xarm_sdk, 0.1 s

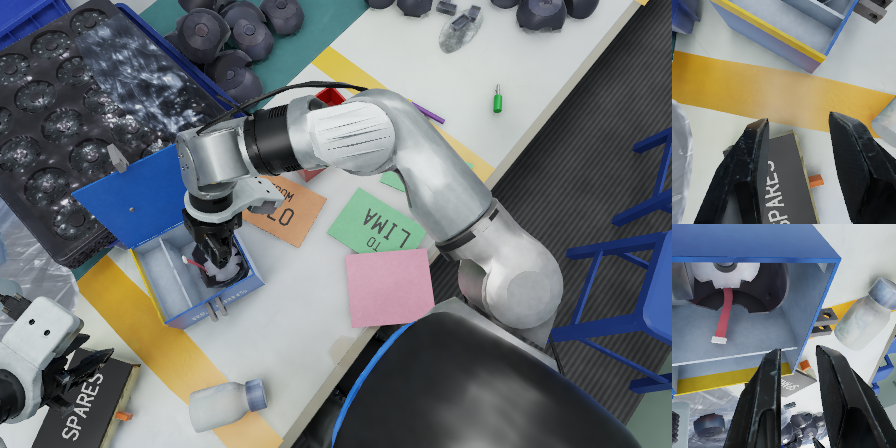R 310 -5 132, -13 44 -89, -93 26 27, 17. L 349 166 159, 4 -47 -88, -100 -8 0, 30. Camera 102 10 690, 18 -25 -95, -82 -57 0
right.set_servo_cartesian([309.9, -5.2, 131.9, 163.0, 22.1, -112.4])
right.set_gripper_position(178)
left.set_servo_cartesian([349.1, 165.7, 158.5, -179.8, -28.2, -85.7])
left.set_gripper_position(311)

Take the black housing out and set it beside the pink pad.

right.set_servo_cartesian([306.8, -3.9, 114.8, 163.1, 21.9, -112.2])
right.set_gripper_position(176)
left.set_servo_cartesian([348.9, 165.8, 158.2, -179.9, -28.2, -85.7])
left.set_gripper_position(314)
